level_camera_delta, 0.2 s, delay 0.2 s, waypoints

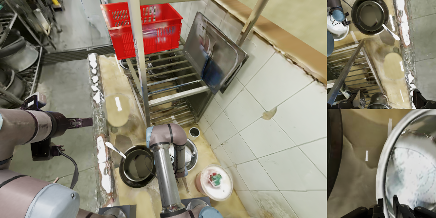R 96 1315 224, 28 95 13, 85 -31 42, 19. L -304 460 220, -3 87 49, -100 1 -7, 88. Camera 1432, 4 85 53, 100 -4 0

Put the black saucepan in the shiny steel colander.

R492472497501499500541
